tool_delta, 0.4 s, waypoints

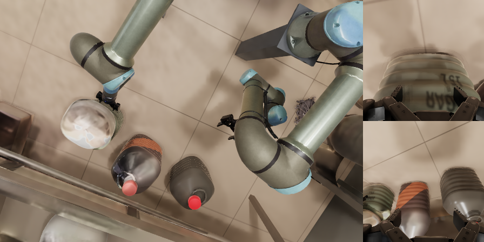R 261 1073 -306, -54 72 -43, 63 0 -78, 87. L -395 1389 -218, -33 81 -48, 83 0 -56, 87. Camera 1531, 4 97 -22, 100 -5 0

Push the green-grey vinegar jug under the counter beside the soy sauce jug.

R500500500501500500501 L498499500501497502499
